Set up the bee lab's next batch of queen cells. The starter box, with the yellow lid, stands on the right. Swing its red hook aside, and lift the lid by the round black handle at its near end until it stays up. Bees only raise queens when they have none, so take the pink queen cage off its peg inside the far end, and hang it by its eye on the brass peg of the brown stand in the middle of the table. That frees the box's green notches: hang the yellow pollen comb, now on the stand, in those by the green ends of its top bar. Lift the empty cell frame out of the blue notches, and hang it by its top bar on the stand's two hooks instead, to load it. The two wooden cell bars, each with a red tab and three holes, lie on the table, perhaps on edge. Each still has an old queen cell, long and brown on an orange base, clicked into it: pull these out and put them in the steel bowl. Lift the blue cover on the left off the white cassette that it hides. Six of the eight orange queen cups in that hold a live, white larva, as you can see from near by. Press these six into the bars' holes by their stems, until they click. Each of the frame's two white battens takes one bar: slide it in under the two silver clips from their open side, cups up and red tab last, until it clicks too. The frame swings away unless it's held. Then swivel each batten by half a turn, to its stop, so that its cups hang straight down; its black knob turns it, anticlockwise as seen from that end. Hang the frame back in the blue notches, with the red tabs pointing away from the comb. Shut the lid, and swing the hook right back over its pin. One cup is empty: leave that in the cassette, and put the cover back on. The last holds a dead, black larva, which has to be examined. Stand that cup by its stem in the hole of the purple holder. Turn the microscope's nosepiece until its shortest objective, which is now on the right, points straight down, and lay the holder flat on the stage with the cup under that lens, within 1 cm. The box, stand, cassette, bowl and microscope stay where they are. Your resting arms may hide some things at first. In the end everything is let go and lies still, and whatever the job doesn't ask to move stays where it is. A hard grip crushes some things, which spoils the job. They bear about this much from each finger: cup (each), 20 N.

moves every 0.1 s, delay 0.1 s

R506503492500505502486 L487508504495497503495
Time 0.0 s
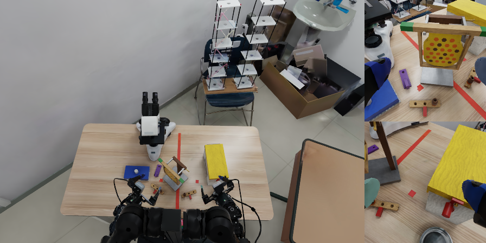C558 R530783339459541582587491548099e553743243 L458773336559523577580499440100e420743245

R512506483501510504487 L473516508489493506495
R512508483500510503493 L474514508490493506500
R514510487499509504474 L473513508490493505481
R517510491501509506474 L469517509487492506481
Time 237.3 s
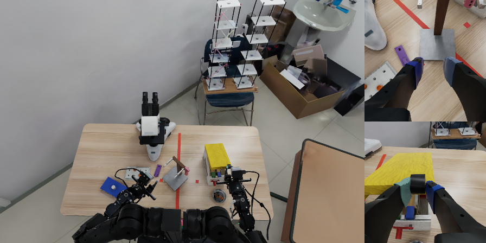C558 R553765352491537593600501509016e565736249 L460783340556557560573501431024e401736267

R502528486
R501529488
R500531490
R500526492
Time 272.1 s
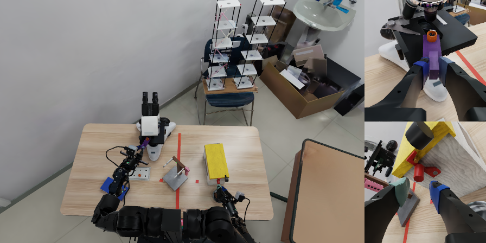C558 R544797337471518594568573507025e560745252 L440776385540526588591501459009e411751287

L503500507
L502499505
L501499502
hold
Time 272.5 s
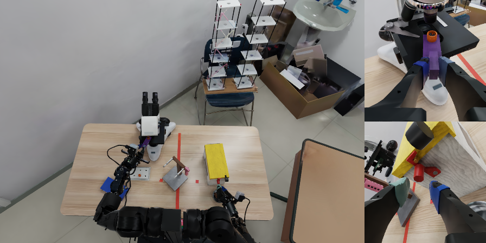C558 R544797337471518594568573507025e560745252 L441776387540526588591501459009e412752289

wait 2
L502501504
L503502507
L504503509
L504503508
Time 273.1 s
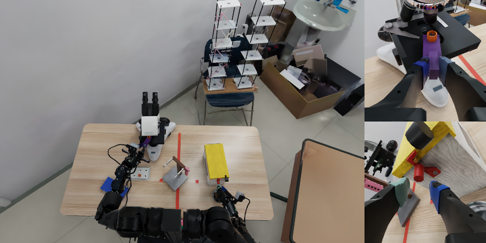C558 R544797337471518594568573507025e560745252 L442777389540526588591501459009e413753290

L504502509499500499491
L504500510
L504498511
L505499510
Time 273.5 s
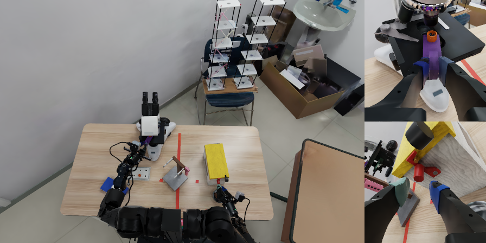C558 R544797337471518594568573507025e560745252 L444778392540526588591500459009e415754294

L505499510
L504500510
L503501508
L502502506
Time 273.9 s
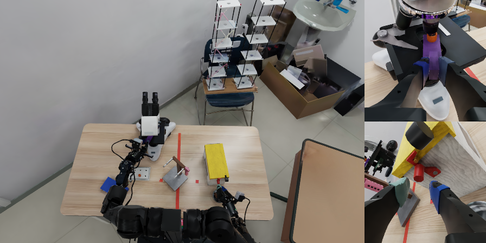C558 R544797337471518594568573507025e560745252 L445778396540526588591500459010e418754297

L501501503
hold
L500501500500500500514
L500501500500500500513
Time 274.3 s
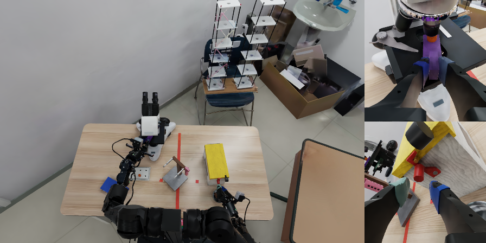C558 R544797337471518594568573507025e560745252 L446779397540526588591500459010e418754298

L500501499500500500510
hold
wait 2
L497499495
L494499490
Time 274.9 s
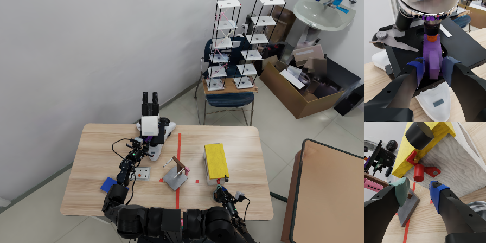C558 R544797337471518594568573507025e560745252 L446779397540526588591500459021e418754298

L491500484
L490497484
L493497488
L495497490
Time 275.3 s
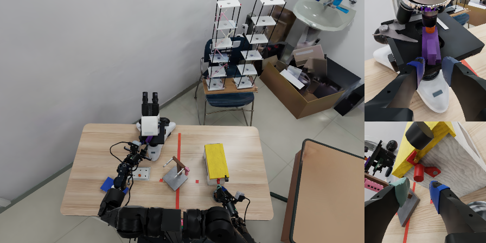C558 R544797337471518594568573507025e560745252 L444778391541526588591500458021e415753293

L495497491
L495497492
L495497493
L496498493
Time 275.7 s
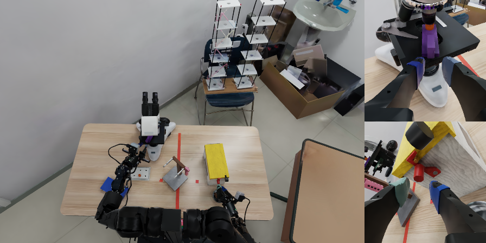C558 R544797337471518594568573507025e560745252 L442777388541526588591500458021e413752290

L495498493
L496498493
L496499496
L498499499
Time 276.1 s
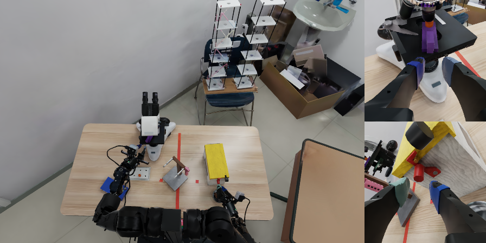C558 R544797337471518594568573507025e560745252 L441777385541526587591500458021e412752288

hold
hold
hold
hold
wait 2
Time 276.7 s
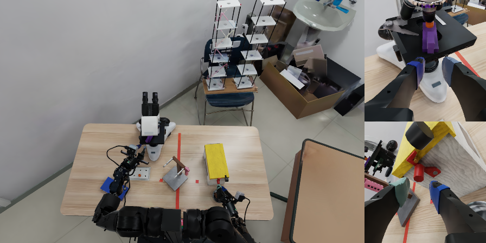C558 R544797337471518594568573507025e560745252 L441776385540526588591500458021e411751287

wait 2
L491509490497500502500
L483517480493500504500
L483518480492500504500
L484516481493501503500
L481517479493501503500
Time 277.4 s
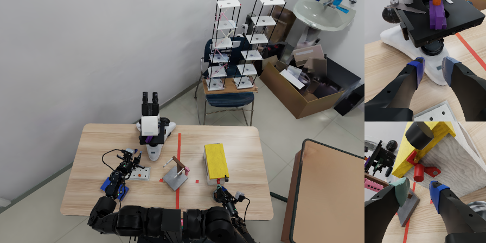C558 R544797337471518594568573507025e560745252 L435782379539535586591501459021e408748283

L480517480493500504500
L480517480492500504513
L478517478492500504513
L479516480493500504508
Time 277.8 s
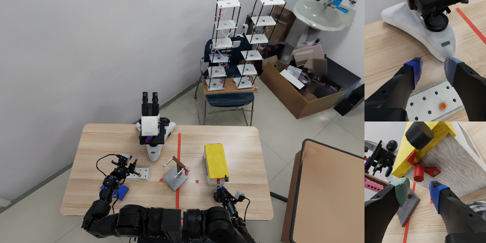C558 R544797337471518594568573507025e560745252 L427788371537545581591501458030e404744279

L480516480492500503500
L478517478491500503500
L478516480492500504500
L479516480491500504510
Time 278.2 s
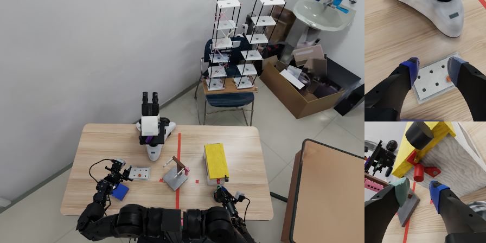C558 R544797337471518594568573507025e560745252 L418794363534556575591501458034e401739277

L478517478491500504510
L479516480492499505505
L479518478490500505500
L479518476489501505500
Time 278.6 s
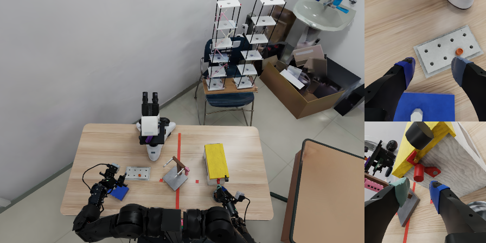C558 R544797337471518594568573507025e560745252 L410800356531566569591502458043e400736275

L479518478490500505500
L482519477489501504500
L482518478489501504500
L482516481490501505500
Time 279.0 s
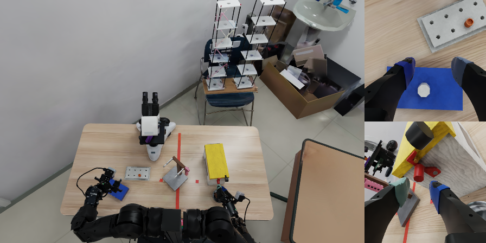C558 R544797337471518594568573507025e560745252 L402807347527576559590501457043e399734275

L488510488494501504500
L492508491495501503500
L493509491494501502500
L494509491494501502500
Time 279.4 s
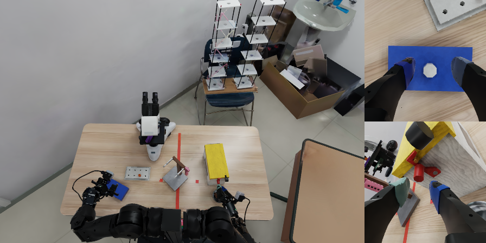C558 R544797337471518594568573507025e560745252 L398811342524583551590501456043e399734276

L495507493496500502500
L497506493496501501500
L497506494496501501500
L497506495497501501500
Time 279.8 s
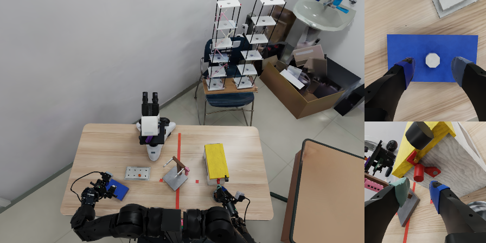C558 R544797337471518594568573507025e560745252 L395813339522586546590501456043e399734277

L497506494497501501500e498497505
L498505495497500501500e498495505
L497502498
hold
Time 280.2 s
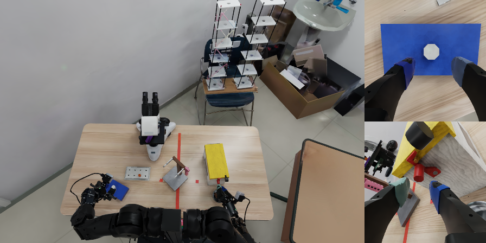C558 R544797337471518594568573507025e560745252 L395816337521588542589500455043e398734278

hold
hold
L501508504
L503517506
L506517506
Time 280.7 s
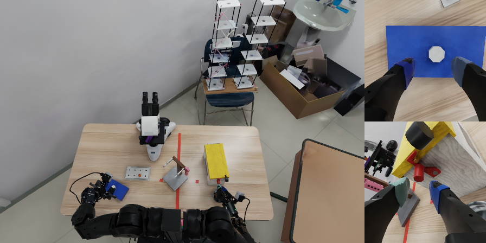C558 R544797337471518594568573507025e560745252 L394817338520588543589501455043e399735279

L504513504
L501505503
L500502501
L502501500500501500466
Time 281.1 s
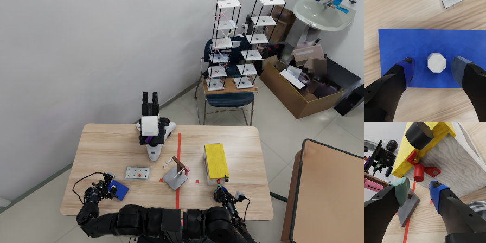C558 R544797337471518594568573507025e560745252 L395821340520588543590501456043e401740281

L502501500500501500466
L502501500500501499479
L502501500500501499490
L502501500500500500490
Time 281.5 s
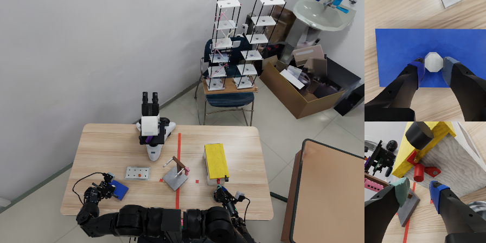C558 R544797337471518594568573507025e560745252 L395821340520588542589501455020e401740281

L502501500500500500490
L501494499
L499487499
L503479503500498500490
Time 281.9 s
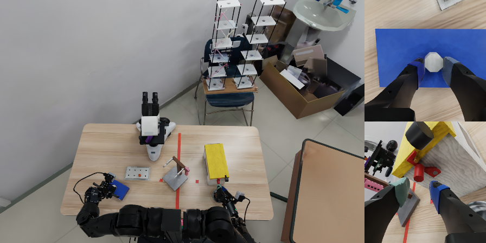C558 R544797337471518594568573507025e560745252 L396821339521588542589500454020e401739280

L508474510501496500490
L521481517502495499490e494487500
L528489521501493498490e499499504
L529494520500493498490
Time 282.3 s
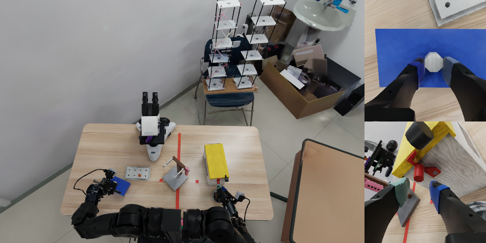C558 R544797337471518594568573507025e560745252 L400813343518588544592500462020e399734279

L529493523501492498490
L529493525501491498490
L527492524502493497490
L526494524501492498490
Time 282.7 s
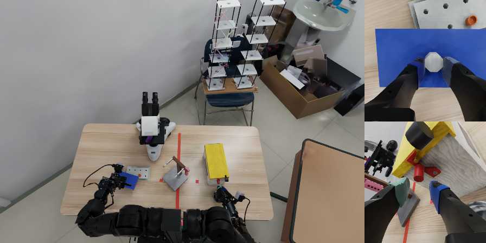C558 R544797337471518594568573507025e560745252 L412812351514588545596498473020e401739281

L522497521500491500490
L522497519501493499490
L515497515500494500490
L508497510500496500490
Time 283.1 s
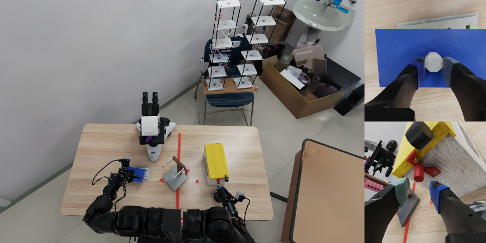C558 R544797337471518594568573507025e560745252 L420811358510588547599497484020e405745285

L507500508501497501490
L505504507500495502490
L507504506500495501490
L504503506500496502490
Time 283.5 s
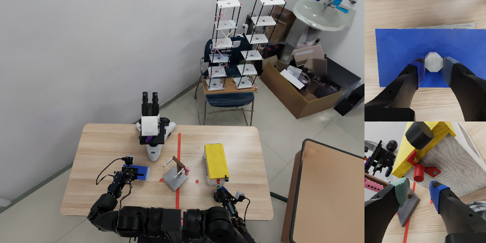C558 R544797337471518594568573507025e560745252 L424812361506588547599498490020e408748287

L502503505500496502490
L503503505500496501490
L503503505500496501490
L502502504500497501490
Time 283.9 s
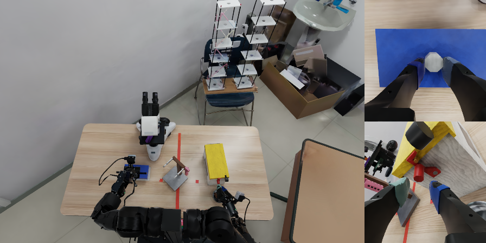C558 R544797337471518594568573507025e560745252 L425814363502588547600500495020e410750289

L500500502
L498499501
L497499501
L498499501
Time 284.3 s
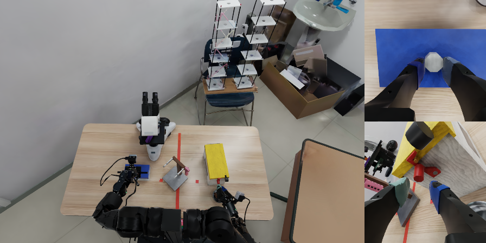C558 R544797337471518594568573507025e560745252 L426814363501588547600500497020e411751290

L498499501
L498499501
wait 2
L500505499
L500511498
L500512499
L501512500
L500510501
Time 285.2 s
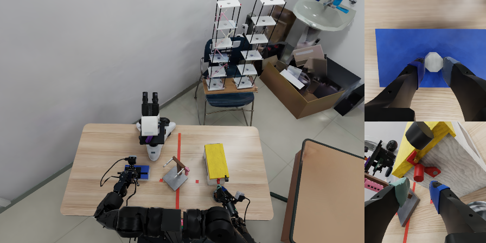C558 R544797337471518594568573507025e560745252 L425818363500588547600501498020e412752290

L501509501
L500505500
L500502500
L500501500501500500525
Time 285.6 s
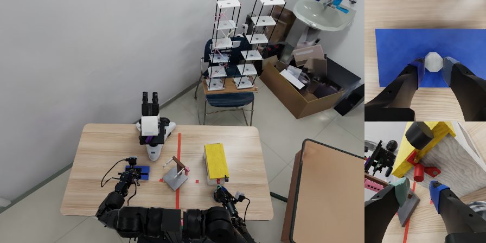C558 R544797337471518594568573507025e560745252 L426821363501588547600501498020e413753291

L500501500501500500525
L500501499500500500518
L500501498
L500501498
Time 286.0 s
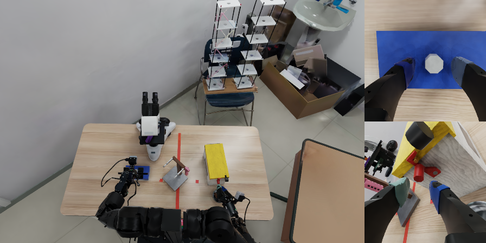C558 R544797337471518594568573507025e560745252 L425820364500588548600501498043e413753291

L500501499
hold
L500488497
L499476494
L499467495
L501466496
